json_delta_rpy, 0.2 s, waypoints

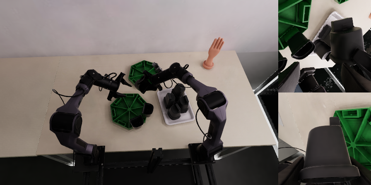R 344 19 198, -1 78 -62, -21 -61 -76, 59. L 302 112 215, 8 -73 -68, 62 -50 60, 62. Camera -178 41 1010, 50 0 -86, -1 -100 -1

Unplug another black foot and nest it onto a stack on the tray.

{"right": {"position": {"x": -18.8, "y": -18.0, "z": 7.8}, "rotation": {"roll": 0.6, "pitch": -16.5, "yaw": 12.8}, "grip": 0.46}, "left": {"position": {"x": 20.3, "y": -20.4, "z": 10.8}, "rotation": {"roll": -12.1, "pitch": -0.2, "yaw": 0.2}}}
